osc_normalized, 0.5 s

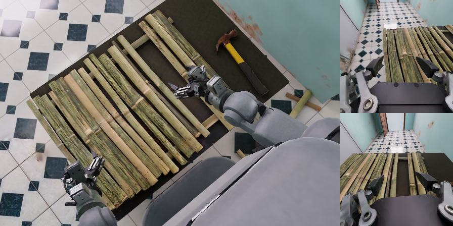R 426 -219 180, 82 12 -56, 16 -99 2, 88. L 410 223 160, 79 -11 -60, -14 -99 0, 88. Camera 140 43 1157, 19 -15 -97, -62 -78 0

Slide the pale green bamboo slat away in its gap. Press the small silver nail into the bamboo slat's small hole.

[-0.004, 0.124, -0.051, -0.006, 0.073, -0.013, 0.18, -0.167, 0.038, -0.049, 0.047, 0.062, -0.181, 0.56]
